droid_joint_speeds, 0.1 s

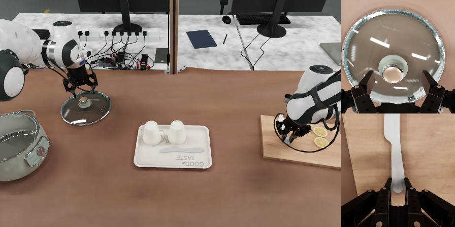R joints -5 15 11 -139 -7 154 22, 489 -464 39, 0 -1 -100, -17 -99 1, 25. L joints -19 42 12 -87 -10 129 -26, 707 419 79, 2 0 -100, 37 -93 1, 78. Camera -208 6 874, 71 1 -71, 2 -100 0

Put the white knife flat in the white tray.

[0.01, -0.19, 0.00, -0.01, 0.09, -0.17, -0.06, 1.00, 0.00, -0.24, 0.01, 0.11, 0.08, -0.35, -0.04, 0.11]
